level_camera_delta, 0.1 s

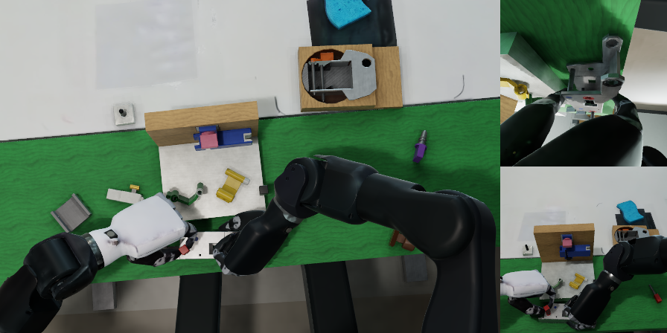R -43 1190 25, -69 70 15, -9 11 -99, 44, tips 6 90 174, 8 152 188, -6 94 121, -25 98 124, -43 98 120. L -104 1145 15, 35 87 -36, 78 -6 62, 11, tips 4 120 162, 5 158 166, 14 113 108, 34 116 106, 51 119 104. Camera 1218, 0 99 13, 100 0 0

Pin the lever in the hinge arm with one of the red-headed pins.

R501500503500501500456t500499500i500499500l500500500 L500505500500500501489t500500500i500500500
